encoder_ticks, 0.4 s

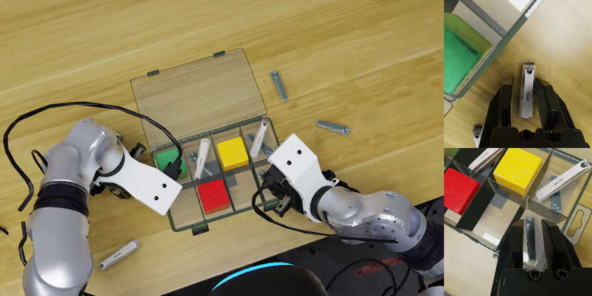R joints -25 -45 8 -39 80 69 -33, 270 -94 43, 63 37 -69, 50 -86 0, 18. L joints -96 39 -100 52 -21 -35 -74, 318 116 13, -13 -12 -98, -66 75 0, 23. Camera 85 38 918, 27 -8 -96, -27 -96 0
1766,1534,2137,1608,2959,2835,1673,18,958,2494,905,2634,1810,1648,1210,23

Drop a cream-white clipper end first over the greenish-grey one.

1741,1531,2120,1604,3029,2857,1622,17,964,2492,905,2639,1809,1650,1208,0
